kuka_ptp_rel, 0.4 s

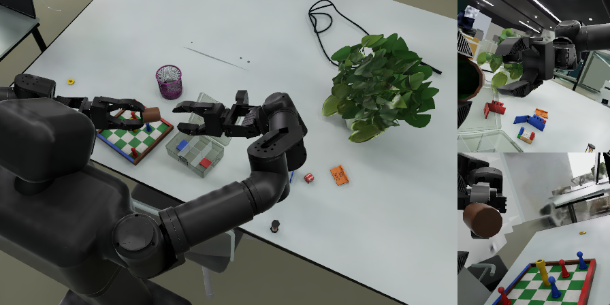R joints 86 -142 -63 -64 -162 73 22, 423 -38 210, -20 95 -25, -23 -30 -93, 53. L joints -57 75 -89 -121 -13 -17 14, 386 65 203, 44 -89 -9, -35 -8 -93, 43. Camera -166 -492 1236, 46 23 -86, 44 -90 0

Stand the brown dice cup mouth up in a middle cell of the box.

R: PTP_REL {A1 -8.78, A2 3.41, A3 11.27, A4 -3.08, A5 -4.92, A6 -2.65, A7 -6.58}
L: PTP_REL {A1 -2.51, A2 -1.83, A3 0.85, A4 -4.78, A5 8.64, A6 9.96, A7 -12.58}
L: GRIP(32.3)
